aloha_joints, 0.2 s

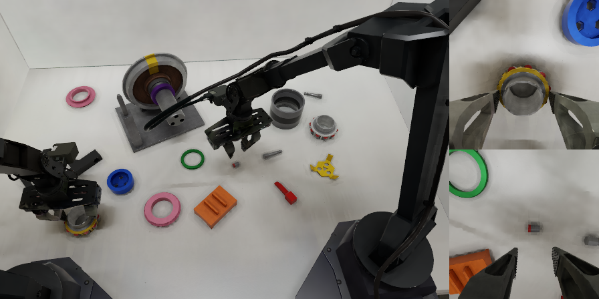R joints 31 21 27 2 41 9, 308 -91 71, -1 5 -100, 36 -93 -5, 32. L joints -1 7 60 0 22 1, 210 284 41, -1 0 -100, -6 -100 0, 64. Camera -119 -3 715, 56 -8 -83, -15 -99 -1
[-0.022, 0.120, 1.055, -0.006, 0.392, 0.023, 0.94, 0.538, 0.375, 0.467, 0.032, 0.717, 0.159, 0.48]

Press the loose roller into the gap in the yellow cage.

[-0.023, 0.119, 1.057, -0.005, 0.391, 0.028, 0.35, 0.538, 0.375, 0.467, 0.032, 0.717, 0.159, 0.48]
